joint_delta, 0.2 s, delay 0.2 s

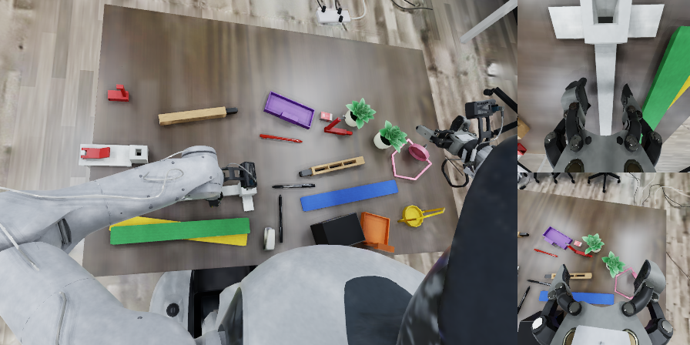R joints -93 -51 129 -113 -33 -21 67, 434 -469 267, 82 16 -56, 19 -98 0, 121. L joints 30 -47 -1 -106 41 -17 -56, 300 98 18, 2 -26 -97, -100 -9 0, 57. Camera 141 208 875, 24 -26 -94, -6 -96 26

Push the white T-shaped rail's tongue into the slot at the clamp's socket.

L502498502503504500503443
